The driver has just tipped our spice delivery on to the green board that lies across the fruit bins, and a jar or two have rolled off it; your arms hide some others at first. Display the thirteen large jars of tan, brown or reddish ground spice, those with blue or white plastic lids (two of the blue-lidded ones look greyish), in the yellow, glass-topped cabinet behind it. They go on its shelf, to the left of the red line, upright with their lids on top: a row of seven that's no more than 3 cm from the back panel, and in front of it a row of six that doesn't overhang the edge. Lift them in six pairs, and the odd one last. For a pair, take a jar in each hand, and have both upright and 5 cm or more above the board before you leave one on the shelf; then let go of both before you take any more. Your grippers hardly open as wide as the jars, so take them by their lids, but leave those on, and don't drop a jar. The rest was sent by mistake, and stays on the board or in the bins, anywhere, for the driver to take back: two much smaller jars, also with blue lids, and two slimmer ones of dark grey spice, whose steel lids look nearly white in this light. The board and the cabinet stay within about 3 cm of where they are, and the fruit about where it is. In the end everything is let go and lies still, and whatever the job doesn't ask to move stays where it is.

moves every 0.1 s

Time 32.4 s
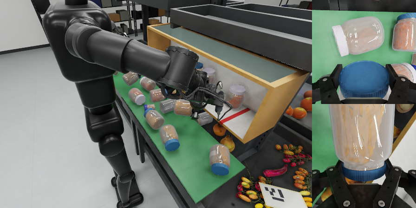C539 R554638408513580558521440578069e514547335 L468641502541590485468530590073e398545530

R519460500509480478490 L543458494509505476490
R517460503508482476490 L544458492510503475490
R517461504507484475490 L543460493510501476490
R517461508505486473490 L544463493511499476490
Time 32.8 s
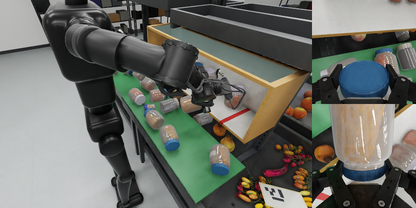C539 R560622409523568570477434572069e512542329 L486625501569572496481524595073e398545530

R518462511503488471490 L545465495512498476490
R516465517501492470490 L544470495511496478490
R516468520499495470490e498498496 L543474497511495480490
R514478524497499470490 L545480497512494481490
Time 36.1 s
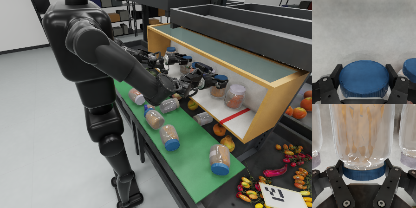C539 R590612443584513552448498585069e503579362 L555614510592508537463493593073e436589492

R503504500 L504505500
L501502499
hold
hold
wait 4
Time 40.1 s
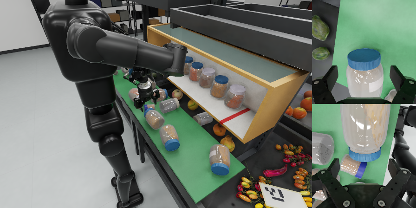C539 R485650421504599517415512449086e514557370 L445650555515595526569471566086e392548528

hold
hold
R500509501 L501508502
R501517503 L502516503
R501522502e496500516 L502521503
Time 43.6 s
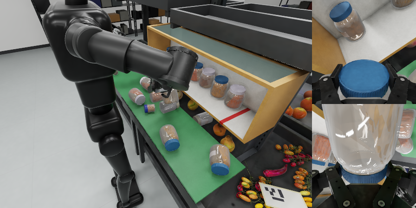C539 R516620442518548586403522509071e515551340 L484616536579554530495458591072e384548526

R538470514527514503490 L549473471490487472490
R539472514527514503490 L552480473490487472490
R537479514525513503490 L553488476491487474490
R536484514524513503490e486541509 L552493478491487476490e533577460
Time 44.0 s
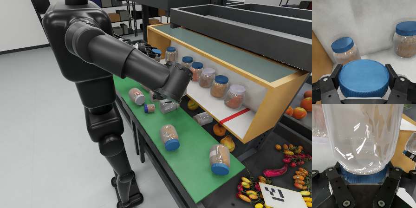C539 R532609448534515593406510533071e511561340 L505610526587526541465475590072e394571520

R532490512521512502490e483542510 L545497481492489480490e532566454
R527494510518510502490 L536500486492489483490
R519498508513507502490 L526501490494491489490
R514497506510506501490e485525510 L521498491496494491490e519524467
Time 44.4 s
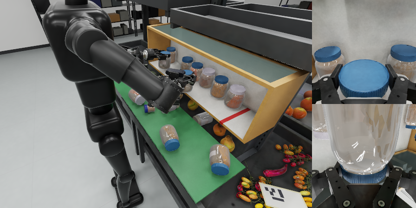C539 R542606452546495589411499546071e506573345 L519610521585512551450491586072e405590505

R507498503506503501490e488517503 L511498497498497495490
R502501500 L503500499
hold
R499498501 L500498500
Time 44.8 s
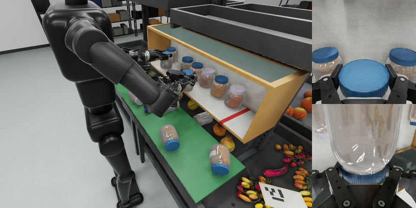C539 R543606452548493588412497547071e504577346 L520610520585510552448493585072e407593501

R500498501 L500498500
R500498501 L500498500
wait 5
R504501507 L509502505500502499490
R508503513 L518504510500503498490
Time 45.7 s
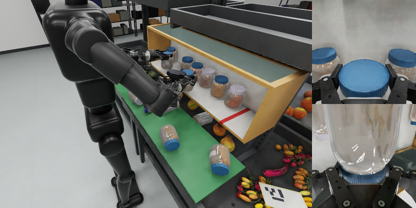C539 R544606454548492588412496548071e503578348 L523611521586509550450495586072e408592501

R512503521 L529504519502504498490e519502495
R515503526e492513526 L536505522502505498490e527500494
R514503524e490514524 L532505521501503498490
R512506517 L527503516
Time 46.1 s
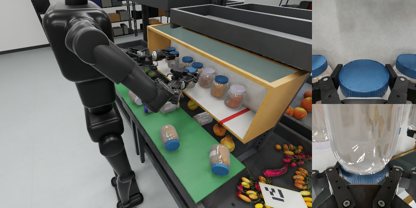C539 R549608463547492588412496547071e501582357 L535613529589506545455494589072e417592500

R509508513 L523502512
R507503513 L521503510
R505503508 L514505507
R503504504 L508506504
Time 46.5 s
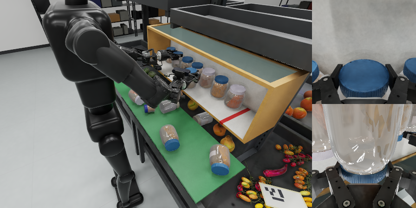C539 R551610467548492588412496547071e500583363 L542615532589506545455494589072e425590499

R502504502e494506504 L504504502
R501503501e495505501 L502502500
R501503499
R500503499
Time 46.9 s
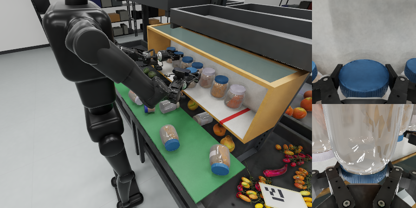C539 R552610468548491587412496547071e498584364 L542615533589506545455494589072e427590498

R499503499
R499503499
R500503499
R500503499
R500503499
R500503499499500500516 L499501500500500501516
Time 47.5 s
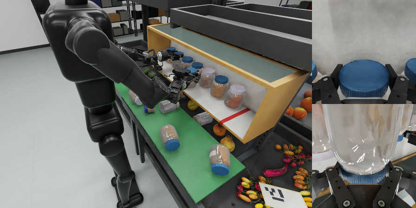C539 R552610468548491588412496547071e498584364 L543615533589506545455494589072e427590498

R500503499499500500516 L499501500500500501516
R500503499499500500515 L499501501500500500514
hold
hold
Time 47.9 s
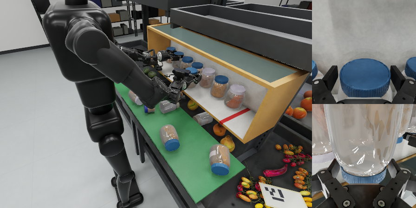C539 R552611467548492588412497547086e498584363 L542616533589506545455494589086e426590498

hold
hold
R495496492 L495499498
R489494483 L491497495
R485496471500501501500 L484496494
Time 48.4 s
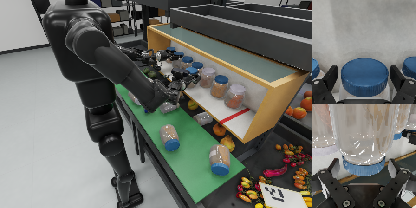C539 R549609463548492587412497548086e499584357 L540615531589506545455494589086e423591499

R482497465501501503500 L481496492
R490503461503505512500 L477498490
R498508460506510519500 L476499488499501501500
R504511455508513523500e476509466 L479504487496504505500
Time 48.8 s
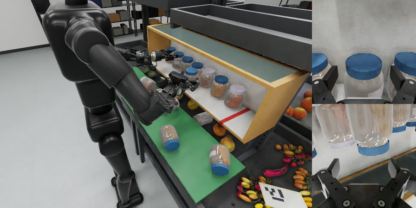C539 R547610447557497582420478555086e496584342 L531614527590508544457495590086e414592501

R506515451509514526500e472509466 L482507486493507508500
R511518447510516526500 L484509484491509509500
R511518448510516525500 L483511483491509511500
R512519448510516525500 L482512480490508512500
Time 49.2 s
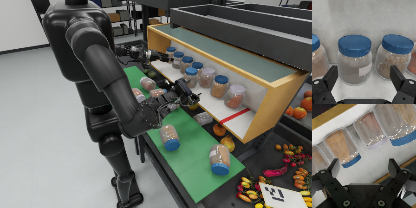C539 R553617426573511567449444565086e487585330 L524619519591527530468502595086e405590505

R512519448510516525500 L482512478490508513500
R512520448509517524500e480497479 L483513477490508514500
R512520448509517524500e480497481 L484514477490507514500
R511520446510518524500 L485514476490506514500
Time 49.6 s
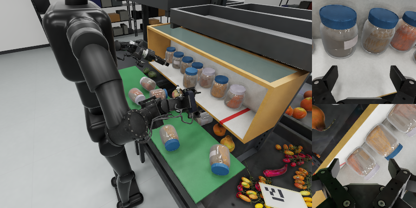C539 R560625405580531551490423563086e480584321 L517625509585550514477512597086e402587508

R511519445510519523500 L486515476490506515500
R510519447509519522500 L488514476491505515500
R509519448509520521500 L488515476492504515500
R507517449509521520500 L490516473491504515500
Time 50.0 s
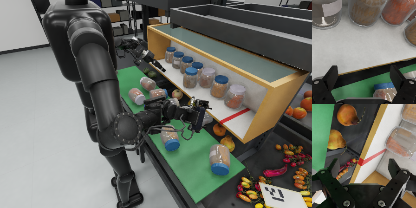C539 R565634382578552534533419549086e476581316 L511633498572570499481521596086e406587509

R506518448509521521500 L492517473491504516500e523493507
R505517449508522520500 L495518475493503517500e530487511
R504515449507523519500 L497520478496503517500
R502515451507524518500 L502519479496502515500
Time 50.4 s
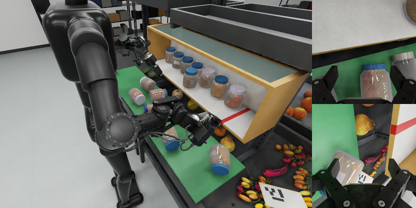C539 R567642361568571517568430523086e476579314 L508641487552584487479527594086e417583511

R501514451507525518500e511488495 L503519480497502515500
R500512455506525517500e515486495 L505516484499501513500e540477504
R501509456504524515500 L506514486500501512500
R499507466504521512500 L505512492501501510500
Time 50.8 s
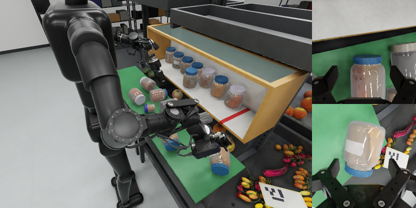C539 R565648342552586502585449491086e480575313 L508648479535592483475527593086e432576512

R500505472503519510500 L506509493501500508500
R500504480502514507500e514488499 L504507494501500506500e523486495
R501502486501510505500e514486497 L504505495501500505500
R501500490499504503500 L503502498
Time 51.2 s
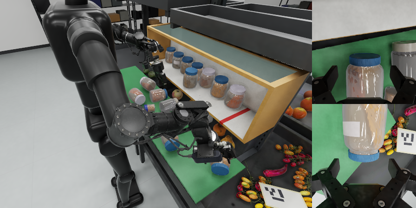C539 R564651333543590495587458475086e484572313 L509651477527595483472525593086e440572510

R502498499
R501499502
hold
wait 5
R503508500 L502508498500501500500
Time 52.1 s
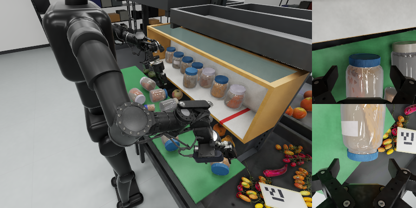C539 R565651333542591495587458474086e485572313 L510651477526595483473524593086e441572509

R507515500 L504515496
R509520500 L505520494500501500500
R510520500e512502511 L504522494500502500500e513497490
R509519500e513500510 L504522494e514495490
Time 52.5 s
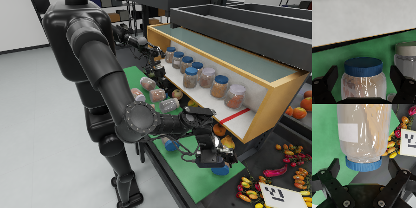C539 R568659333542591495587459474086e488574318 L512659474526595482474524594086e444573505

R509517498 L506519498
R509516500 L506517496
R508516501 L504516495
R505509501500501499460 L502510497499499500460e507498493
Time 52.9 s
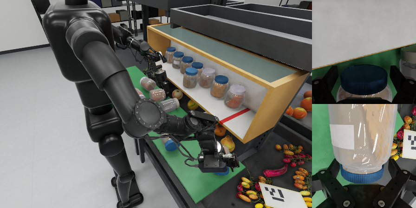C539 R571665333542591495587458474081e492576323 L514666473526595483474524594081e448573500

R501503501500501499460 L500504499499499500460e504496499
R500500500500500500460e502496498 L501500502501500499460
R500500500500500500460e503496498 L501500501501500500460
R500500500500499500460 L500500501500500500460
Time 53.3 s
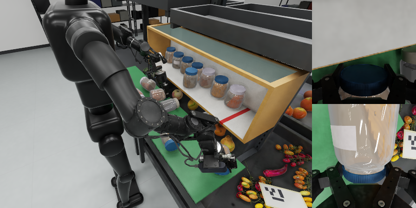C539 R571665333542591495587458473069e493576323 L514666473526595483474524594069e449572499

R500500500500500500460 L500500501500500500460
hold
hold
hold
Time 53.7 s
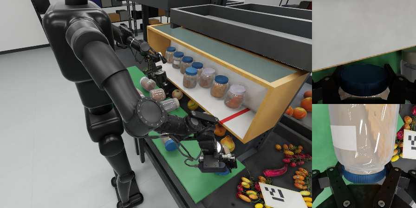C539 R571665333542591495587458473069e492576323 L514666473526595483474524594069e449572500

hold
R500489500 L500493500
R500477500 L500486500
R503468501498496497490 L502476500
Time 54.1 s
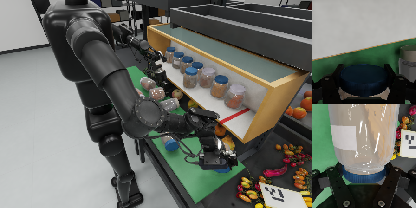C539 R571659333542590495587458474069e492573320 L513663473526595483474523594069e448571502

R503467504497492494490 L503471499
R503470511493484490490e496477480 L504471500499502491490e492479524
R504471515489477487490e497476482 L504473501499503484490e484480530
R501473521487474486490 L499474505501504482490
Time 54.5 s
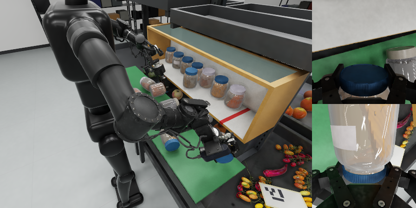C539 R573646339557582497582443502069e490565312 L515652474540590483480527594069e443565511

R501473525487475485490 L499472504501503480490
R499473528486476485490 L497473502501502479490
R499472529486476484490 L496473502502502478490
R497472532486476483490 L495472501502501478490
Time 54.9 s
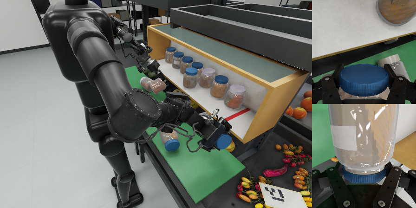C539 R573634352575566505559430540069e490560309 L515641476566573485492527596069e432563520

R496472532486477483490 L495472501503500478490
R495471535486478483490 L495472501504499479490
R496470536485479482490 L495472502504498479490
R495471537485479482490e500503502 L497471502505498479490
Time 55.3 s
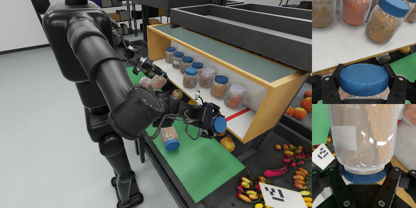C539 R571622367586547519522432570069e491558309 L515629477587549490499522598069e423565522

R495472538486479482490e498506501 L498472503506497479490
R494476539486480482490 L501473504507496480490
R493478539485480482490 L503474504507495480490
R496478543485481481490 L508476506507495480490e488526487
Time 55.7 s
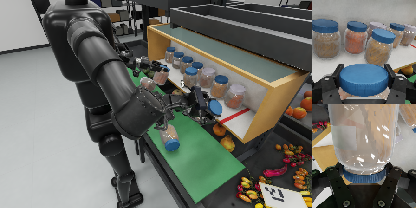C539 R567612384589529536482449584069e492561312 L516617478598520499499510599069e421570520

R498481545484482480490e502517511 L511480509508494481490e487531484
R499487546484483480490e500524514 L513486513508493483490
R501492542485485481490 L515489511507494485490
R501497537486488485490 L514491510506495487490e498522481
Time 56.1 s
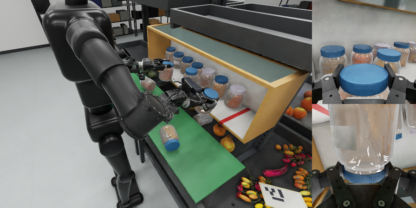C539 R565607402584514552451479584069e494568317 L522611483600496508492499600069e419580514

R502495535488490486490 L513492510505495489490e496522481
R502496526491493489490e500515512 L509496508504496492490
R502498519493495492490e496514509 L507496506503497493490
R501500508497498497490 L504497503502499496490
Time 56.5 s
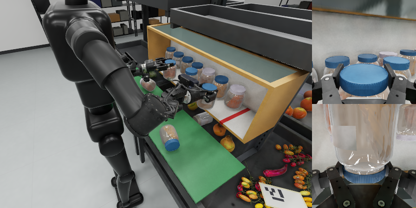C539 R565606412580509559441497581069e495572322 L525609485598485511488494599069e418586508

R500501502 L502498502e495505495
L501497501e494505496
L501498502
L501498500
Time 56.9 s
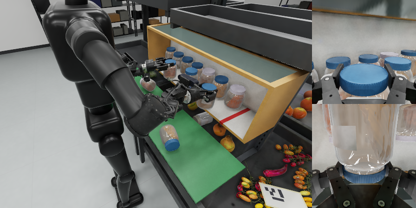C539 R565607412580510559441497581069e495573322 L526609486598484511488494599069e417587507

L501498499
hold
hold
hold
hold
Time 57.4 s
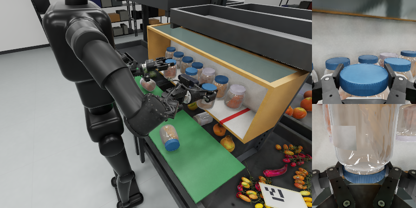C539 R565607412580510559441497581069e495573323 L526609486598484511488494599069e418587507

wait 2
R509502506 L511502501
R518505511499500501490 L522504502500500499490
R524505516 L531504503e517511478
R527504518500500501490 L535505502500500498490e520511474
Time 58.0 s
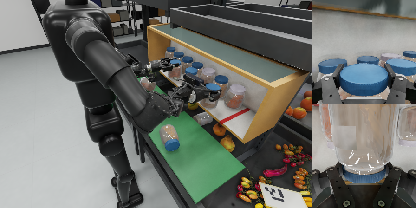C539 R572609416580512559441497581069e497574328 L535611486598482511488494599069e423589502

R523505516 L528507504
R518505512e503510518 L522506503
R511506508e499509513 L514506501
R506508505 L509507501
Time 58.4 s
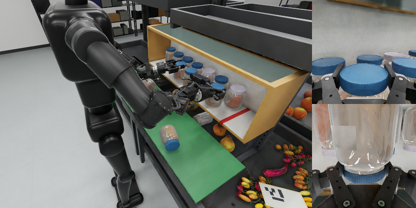C539 R579612421580512559441497581069e499577334 L543614487598482511488495599069e429590496

R502506502 L504504500
R500501502 L502500500
hold
hold
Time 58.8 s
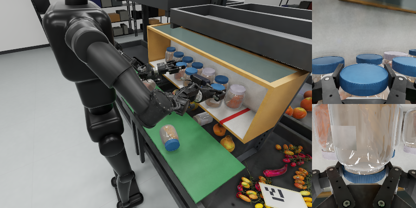C539 R579612421580511559441496581069e499578335 L543614487598482511488495599069e430591495

R499501501500500500518 L501501501500499500519
R499501501500500500518 L501503501500499500519
R491499494499500500516 L490499500500500500517
R483496488 L479495499
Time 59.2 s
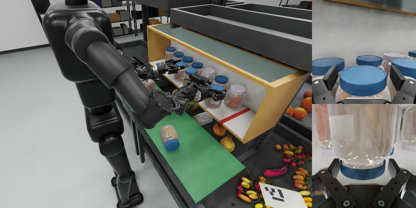C539 R577611420580511559441497581086e498577333 L541613487597481512487495599086e428590496

R473499480498499502500 L467497498501501502500
R467501477497498502500 L461500496501502503500
R466510475489492505500 L462510494505507511500e456496523
R467518475481485508500 L465518491509513518500e457487529
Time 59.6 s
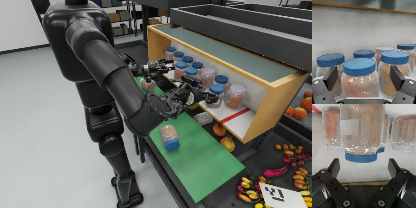C539 R565612412574521564434502575086e495570321 L528614484600491503496488599086e415588505

R470522472477483510500 L465522491511514521500
R470524472476482510500 L465525488512515523500
R470524472476482510500 L464527484513515525500
R472525471476483511500 L465526484514514525500
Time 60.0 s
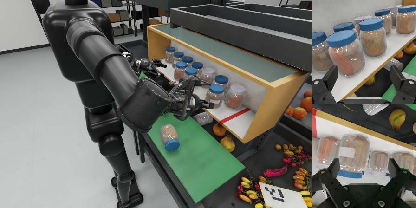C539 R551623401550554568416513552086e496554312 L514624478595526484523475594086e406578517

R472525471476482511500 L465526482514514525500
R472525472477482511500 L465526482514514524500
R473525470476483511500 L464525482514514524500
R473524470476483511500 L463525482514514524500
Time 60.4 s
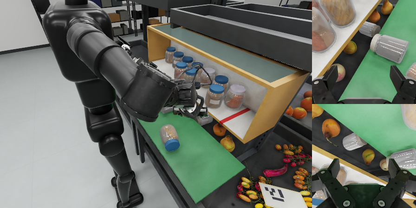C539 R538634389522582553403511523086e498547312 L499635471574562476551471581086e409570522

R473523471477483511500 L461524481514514524500
R473523472477484512500 L460525480514514524500
R473522473477484512500 L461522479514513522500
R474520474478484511500 L462521480514512520500
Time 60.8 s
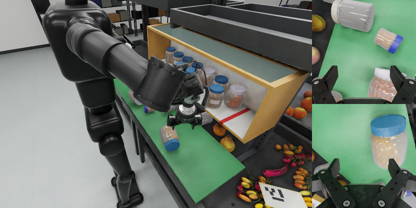C539 R527644376497597525400498497086e504546318 L482644463543588479573479565086e423565521

R477517478481486509500 L468517487516511516500
R480514482483488508500e520494528 L474513491515510512500e563472474
R486510486487491506500e517492525 L482509493511508508500
R492506489491493504500 L487507495508505505500
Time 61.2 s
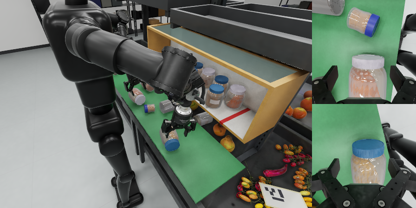C539 R519649369485599502402486483086e510545327 L472649458526596491583483553086e445556514

R496503494495497502500 L492505498504502503500
R498502498 L497502500e508495494
L500501502e505495497
R500501498
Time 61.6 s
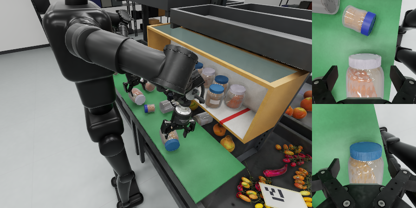C539 R518650368484599500403484482086e511545329 L471649458525597492584483551086e448554512

R500501498 L498502501
L498502501
L498501501
hold
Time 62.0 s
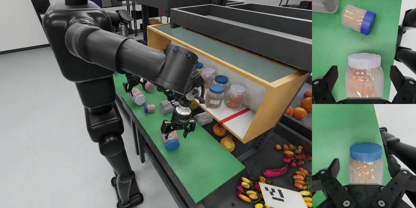C539 R518650368484599499403484482086e511545329 L471650458524597492584483551086e448555512

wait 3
R498508499 L502508500
R497516499 L504516499
R496521499 L504521498e512503486
R496523499e505506513 L503523498e514501484
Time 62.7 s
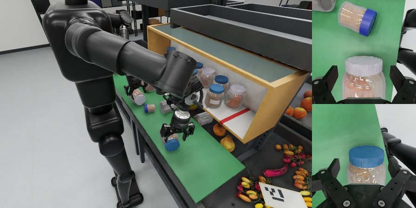C539 R517657368484599499403484483086e512549331 L472656457524597492584483552086e451557509

R496522499e506504515 L505521500
R499519499 L505520499
R499518501 L503519498
R496518500 L503517498e510503485
